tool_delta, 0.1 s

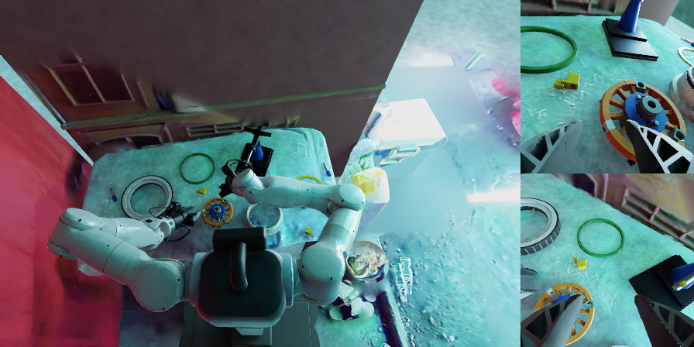R -120 1082 590, -38 77 52, 71 -11 69, 54. L -278 1241 535, 51 59 62, 85 -25 -46, 44. Camera 1320, 0 86 50, 100 0 0

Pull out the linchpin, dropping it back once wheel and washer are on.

R508516495487503514492 L500500500500500500501
